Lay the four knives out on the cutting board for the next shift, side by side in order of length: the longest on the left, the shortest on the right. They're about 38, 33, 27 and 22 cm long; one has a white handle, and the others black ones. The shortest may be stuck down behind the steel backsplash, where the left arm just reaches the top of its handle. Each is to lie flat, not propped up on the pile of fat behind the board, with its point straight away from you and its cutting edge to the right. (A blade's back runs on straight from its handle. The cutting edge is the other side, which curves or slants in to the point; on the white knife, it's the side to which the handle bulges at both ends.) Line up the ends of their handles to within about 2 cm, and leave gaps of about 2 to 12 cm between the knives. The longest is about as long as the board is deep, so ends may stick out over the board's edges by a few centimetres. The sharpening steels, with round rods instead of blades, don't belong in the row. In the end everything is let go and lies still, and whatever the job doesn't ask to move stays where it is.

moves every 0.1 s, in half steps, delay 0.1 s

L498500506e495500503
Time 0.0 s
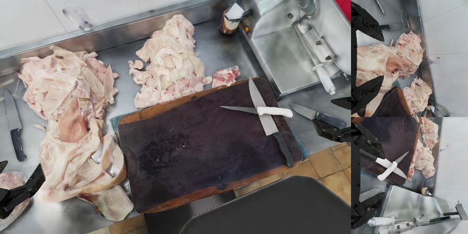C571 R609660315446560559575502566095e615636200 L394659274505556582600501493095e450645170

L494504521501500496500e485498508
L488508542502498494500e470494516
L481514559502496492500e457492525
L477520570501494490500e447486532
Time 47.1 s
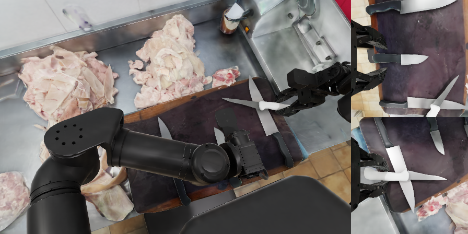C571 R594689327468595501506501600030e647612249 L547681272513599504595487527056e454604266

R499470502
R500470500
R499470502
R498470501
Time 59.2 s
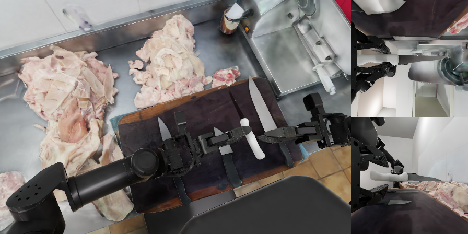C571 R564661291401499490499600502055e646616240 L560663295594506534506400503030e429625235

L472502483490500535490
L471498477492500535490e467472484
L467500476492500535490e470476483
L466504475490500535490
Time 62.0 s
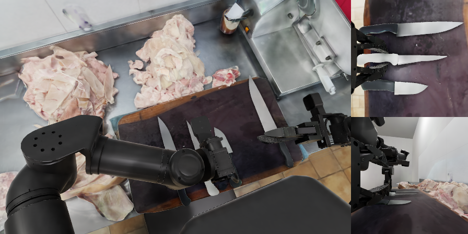C571 R564661291401499490499600502055e646616240 L526692268500600501596500529030e444604262

L498502501500500500514e501492504
L497502503499498502513e503492505
L497500503499500502506
L496502501
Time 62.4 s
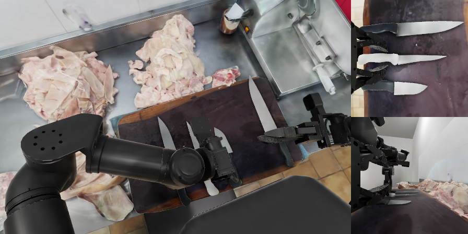C571 R564661291401499490499600502055e646616240 L526692268500600500596500529042e444603262

hold
hold
hold
L499480502500500500514
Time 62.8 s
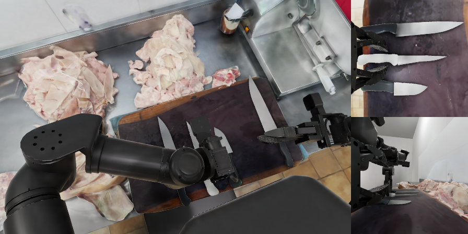C571 R564661291401499490499600502055e646616240 L526693268500600500596500529043e444603262

L500460500500500500514
L503448503502500499511
L502448501
L502468501e498474508
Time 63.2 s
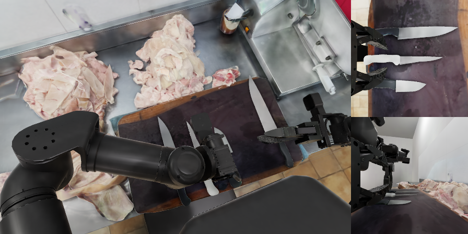C571 R564661291401499490499600502055e646616240 L525686268499600500596500529055e443600262

L501486502e502482507
hold
hold
hold
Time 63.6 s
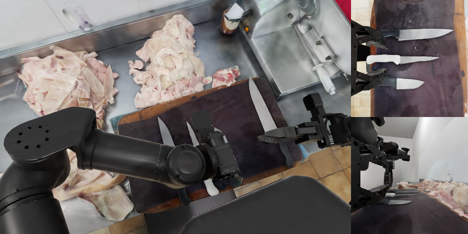C571 R564661291401499490499600502055e646616240 L525683269500600501596500530056e442597263

L501500496
hold
R495502496502500499500e500502494
R485506487510502493500e497506468
R478510477521508485500e495508432
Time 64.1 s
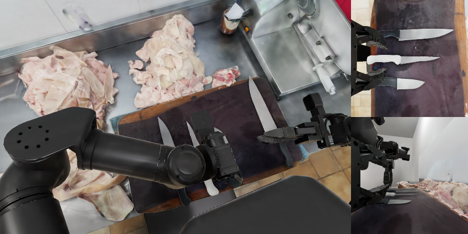C571 R563662290400501490501600504055e646616237 L526683269500600501596500529056e442597263

R484512475530514475500e492504398
R502514478533522464500e489490374
R531512488534528454500e485472364
R556510493532530447500e480456367
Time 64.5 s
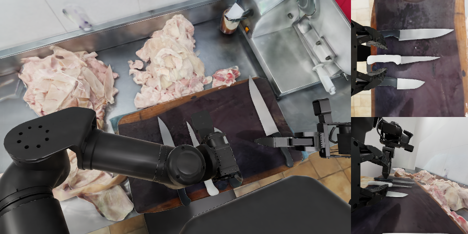C571 R562666288403525505525594524055e645616219 L526683269500600501596500529056e442597263

R572508496526528445500e478448381
R571502493520522454500e479450406
R550498494511514470500e486464442
R522500496504506487500e493482475
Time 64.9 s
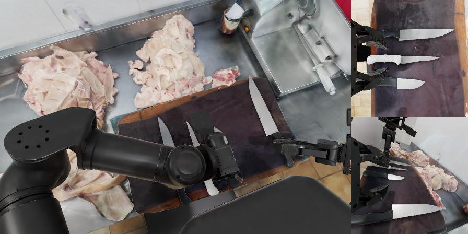C571 R575667288420553527560574532055e641608199 L526683269500600501596500529056e443597263

R503498497
hold
hold
hold
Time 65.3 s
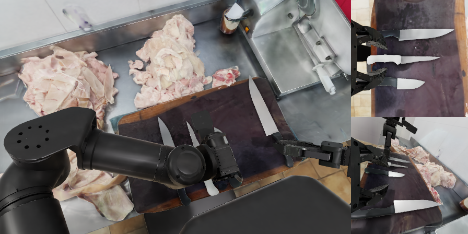C571 R577667287422556529563571531055e640606196 L526683269500600501596500529056e443597263

R501504498501500496500e501498498
R507520496502502486500e500490492
R519538493504502472500e500480485
R529548488505504460500e500470479
R535546487510504453500e497462474
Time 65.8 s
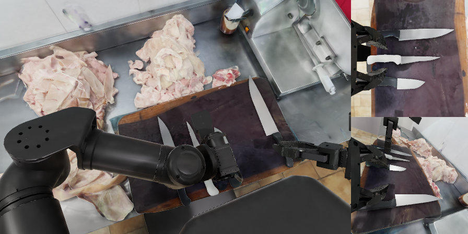C571 R582674288436569534576556532055e640602193 L526683269500600501596500529056e443597263

R539534486513506450500e498454472
R542518491515506450500e497450474
R540502493513506454500e497452476
R536488498516508461500e495454480
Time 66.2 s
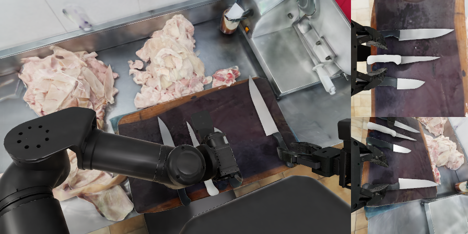C571 R590679288462582544591525532055e640595189 L526683269500600501596500529056e443597263

R527480500516506467500e495458482
R520480495511506476500e496466486
R509484498506504487500e498480493
R501494496e501492498
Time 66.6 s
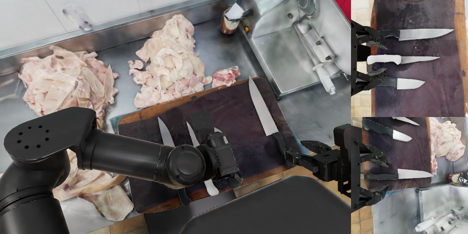C571 R596675289483583554596502528055e639587186 L526683269500600501596500529056e443597263

hold
hold
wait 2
R498506499500498500493
R500512500500498500493
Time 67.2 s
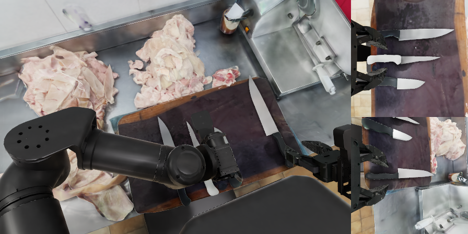C571 R596674288484583554596500528054e639587186 L526683269500600501596500529056e443597263

R500520500500500500495
R500524500
R498526499e511502514
R500528500e514500517
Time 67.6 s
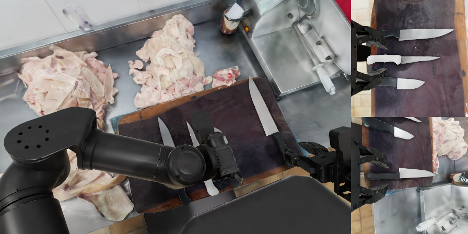C571 R596678288484582554596500528049e639588186 L526683269500600501596500529056e443597263

R501530496
R501530498
R499528502
R499528502
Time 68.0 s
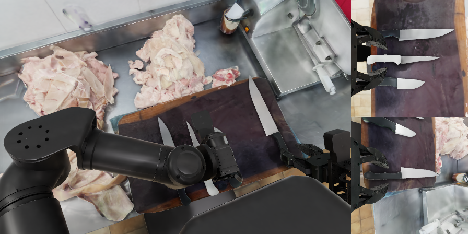C571 R597684288484583554596500528049e641589189 L526683269500600501596500529056e443597263

R499526502
R498526501e510508515
R498526501e511506518
R501526498
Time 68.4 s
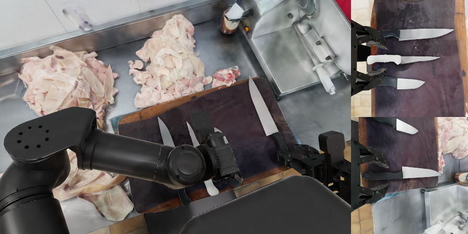C571 R597689288484582554596500528049e642591190 L526683269500600501596500529056e443597263

R500518500
R499510502
R499504504500500500460
R499502502500500500460
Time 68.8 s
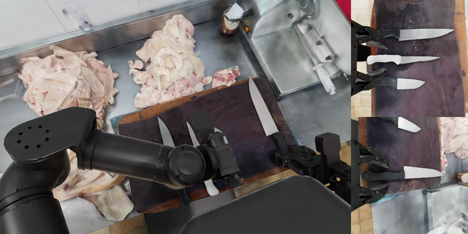C571 R597692288484583554596500528040e642592192 L526683269500600501596500529056e443597263

R499500502500500500460
R500500500500500500474
R500500500500500500474
R500500500500500500474
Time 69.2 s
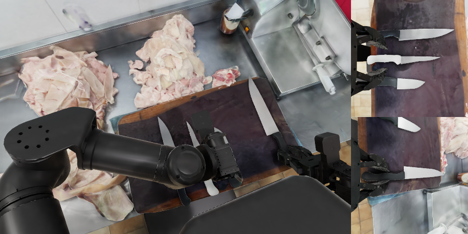C571 R597692288484583554596500528027e642592192 L526683269500600501596500529056e443597263

R500492500
R500484500
R499474502
R501470502
R501468502
